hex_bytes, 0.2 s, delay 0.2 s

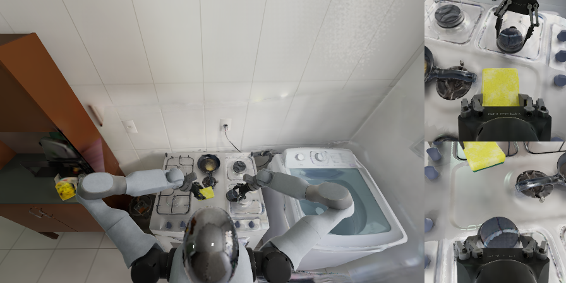R 132 1085 549, -56 83 6, 12 1 99, 80. L -52 1025 532, 51 85 16, 28 1 -96, 65. Camera 1136, 0 72 70, 100 0 0

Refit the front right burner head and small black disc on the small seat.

6C882C7898048058025BF72582097F7F97FF80A66D
